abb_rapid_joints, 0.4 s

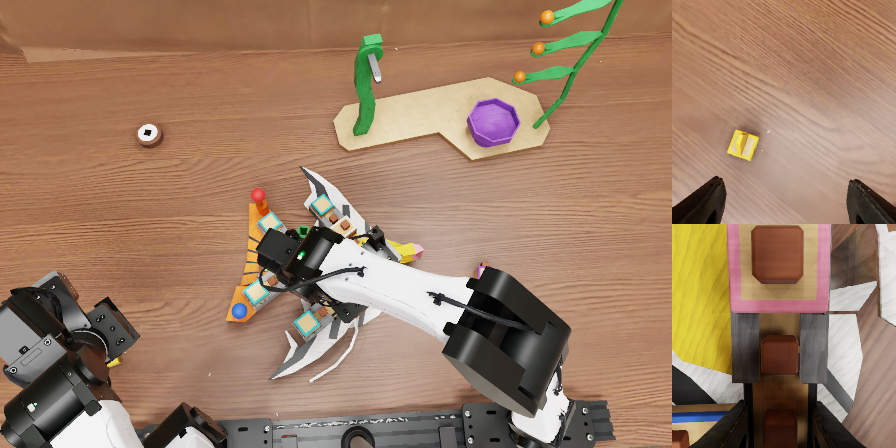R joints 57 117 83 -66 12 111, 228 12 59, 12 -22 -97, -81 -59 3, 31. L joints 42 46 45 -59 4 4, 164 378 185, 41 29 -87, 57 -82 0, 60. Camera 44 46 888, 34 -2 -94, -6 -100 0
T_ROB_R: MoveAbsJ [57.2,116.9,83.3,-65.9,11.7,111.3], vmax, fine, tool0;
T_ROB_R: g_MoveTo 30.8;
T_ROB_L: MoveAbsJ [41.6,45.7,44.9,-58.7,3.5,4.5], vmax, fine, tool0;
T_ROB_L: g_MoveTo 59.9;

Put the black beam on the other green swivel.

T_ROB_R: MoveAbsJ [57.5,119.2,79.6,-62.3,8.6,111.5], vmax, fine, tool0;
T_ROB_R: g_MoveTo 0.0;
T_ROB_L: g_MoveTo 59.6;
